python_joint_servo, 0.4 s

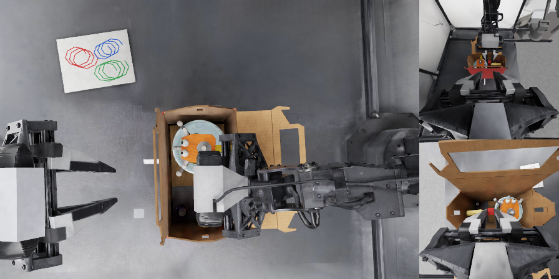R joints 7 -10 24 -7 41 10, -32 -44 207, -1 57 -82, 100 2 0, 16. L joints -9 -24 11 11 54 -13, -26 81 377, 4 -76 -65, -100 -4 0, 29. Camera 1 -9 867, 6 -7 -100, -2 -100 7
right.servo_j([0.114, -0.169, 0.414, -0.118, 0.723, 0.166])
right.gripper.move(0.016)
left.servo_j([-0.163, -0.425, 0.191, 0.192, 0.950, -0.233])
left.gripper.move(0.029)

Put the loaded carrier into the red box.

right.servo_j([0.114, -0.140, 0.435, -0.127, 0.693, 0.173])
right.gripper.move(0.000)
left.gripper.move(0.030)
